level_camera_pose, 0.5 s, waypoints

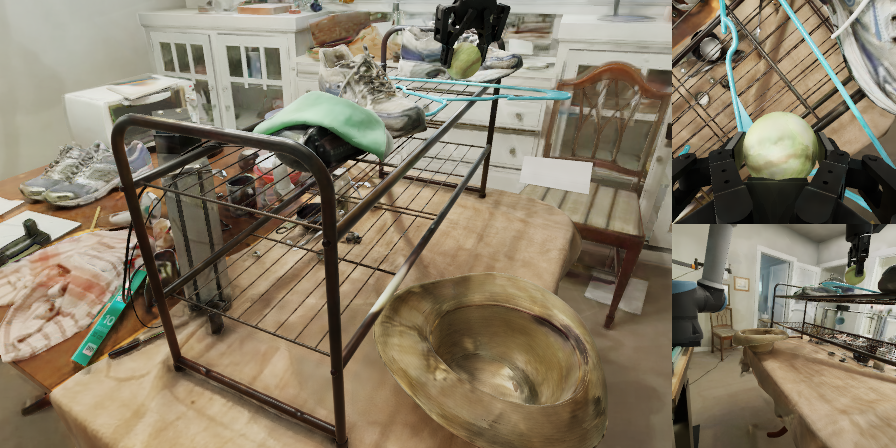R 227 167 877, -9 99 11, 93 4 37, 60. Camera 553, -1 50 86, 100 3 0
R557542469491599511593504537060

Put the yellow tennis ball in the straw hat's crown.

R565540425484598514586507550020
